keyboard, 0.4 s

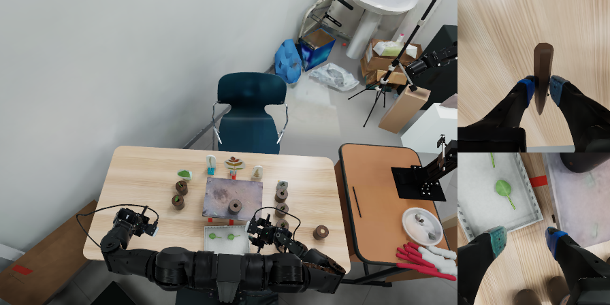R 129 1207 342, -49 80 34, 32 -20 93, 43. L -347 1238 360, 12 99 9, -38 13 -92, 17. Camera 1309, 2 85 52, 100 -2 0

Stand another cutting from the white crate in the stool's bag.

R> a10 f12 s9 k3 q6 l11 x1 L> a42 f40 s7 k3 e2 j7 x17
